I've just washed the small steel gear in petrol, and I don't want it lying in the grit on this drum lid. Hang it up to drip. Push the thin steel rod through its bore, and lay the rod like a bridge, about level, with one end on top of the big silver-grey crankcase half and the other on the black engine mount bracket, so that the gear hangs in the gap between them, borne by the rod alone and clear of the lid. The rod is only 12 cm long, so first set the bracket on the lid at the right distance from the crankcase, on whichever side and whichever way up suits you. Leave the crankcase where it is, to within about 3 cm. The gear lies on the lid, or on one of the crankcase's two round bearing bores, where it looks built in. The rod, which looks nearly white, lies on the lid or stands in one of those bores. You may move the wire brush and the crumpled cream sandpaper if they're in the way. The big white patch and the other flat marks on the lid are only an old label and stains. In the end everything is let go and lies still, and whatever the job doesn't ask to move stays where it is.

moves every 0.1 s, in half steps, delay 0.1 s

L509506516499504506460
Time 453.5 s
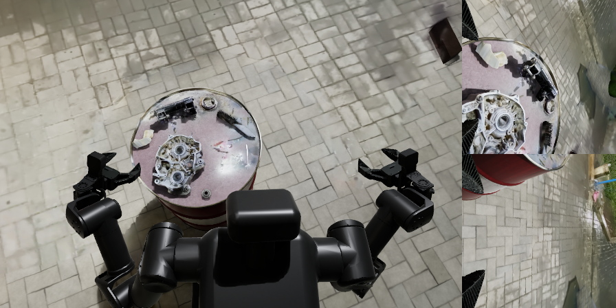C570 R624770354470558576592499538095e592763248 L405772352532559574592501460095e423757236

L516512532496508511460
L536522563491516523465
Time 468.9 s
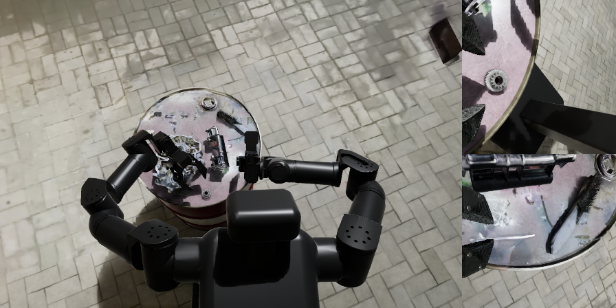C570 R514808357501590543600499499022e596731315 L466811331547574453430499429065e403732292

R506500473496496471500e449474536
R507498485499498477500e462480527
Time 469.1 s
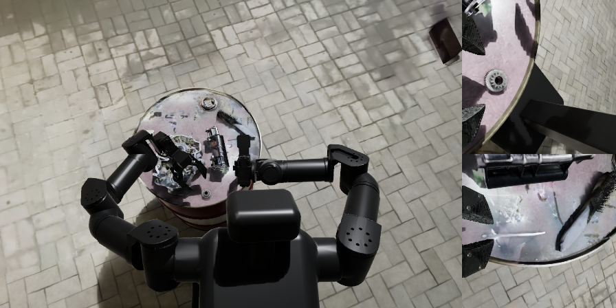C570 R515808353513590541599486500022e590728319 L466811331547574453430499429065e403732292

R501496494501498488500e476488515
Re491494506
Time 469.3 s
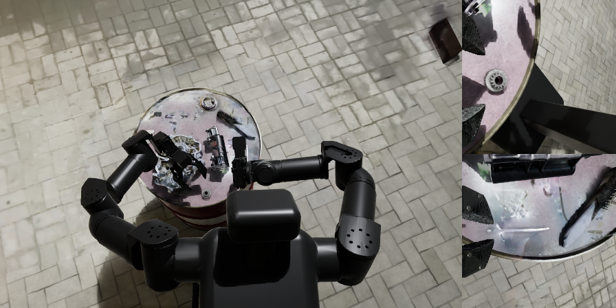C570 R515808353516590541598483501022e588727320 L466811331547574453430499429065e403732292

hold
hold
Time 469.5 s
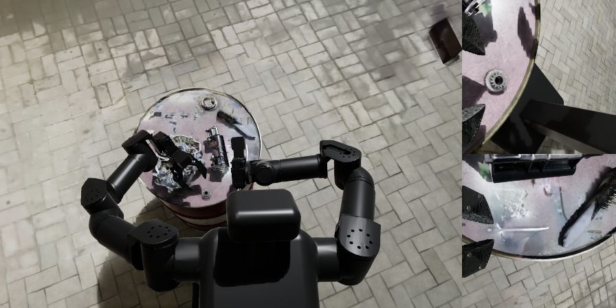C570 R515808353516590541598482501022e588727321 L466811331547574453430499429065e403732292

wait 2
R501514506 L508510493
R501528515 L514522484
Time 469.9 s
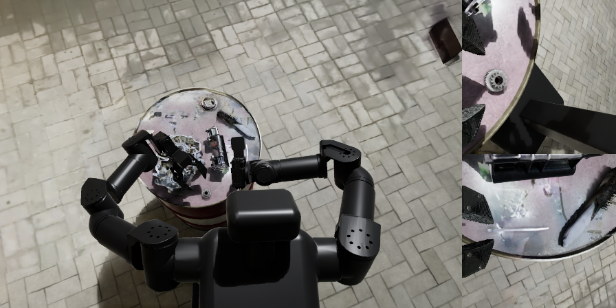C570 R515809353516590541598483501022e588727321 L467811331547575453430500429065e403732292

R502542519 L521534476
R504548521e481490510 L524540472
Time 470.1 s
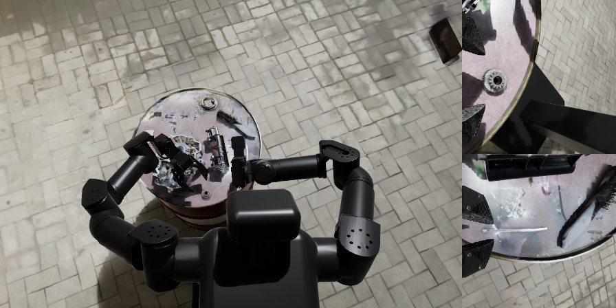C570 R515813356515590542598483501022e587727321 L468815329547575453430500429065e404733291

R504540517e483486513 L521532476
R504522519 L514522481
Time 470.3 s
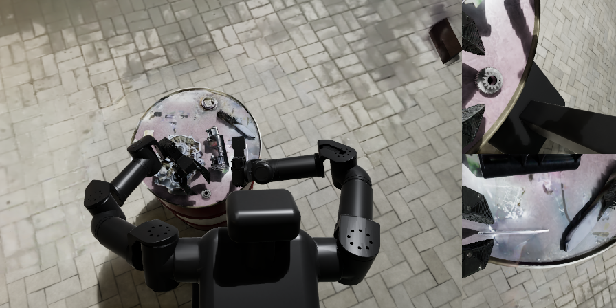C570 R516818357516590541598482501022e585727321 L471818326547574453430500429065e405735291

R501518513 L513516488
R502520509 L513516488
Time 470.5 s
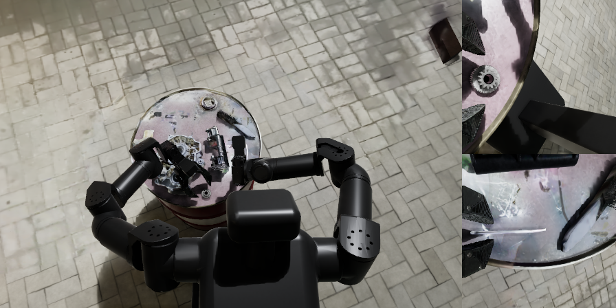C570 R516819359516590541598482501022e584726322 L472820325547574453430500429065e405735290

R502514502 L508510493
R500506498e495492505 L503504497
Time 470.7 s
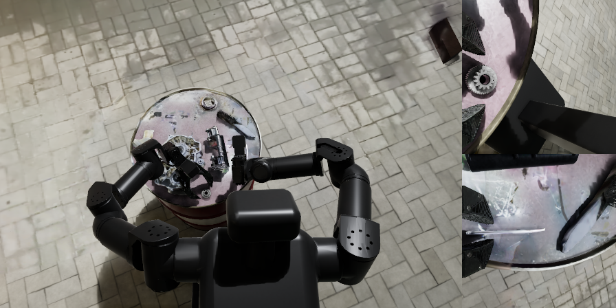C570 R516820360516590542598482501022e584726322 L473821324547574453430500429065e405736290

R503506497e497492505
R503506497
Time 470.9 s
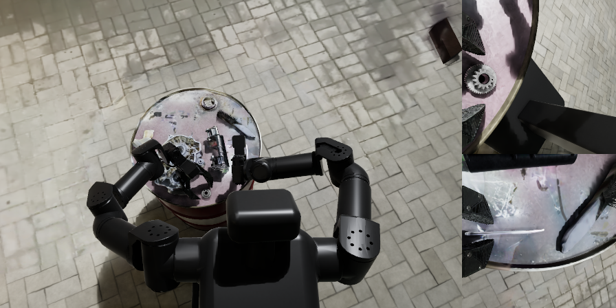C570 R516820360516590542598483501022e584726322 L472821324547574453430499429065e405736290

R503506497
R503506497
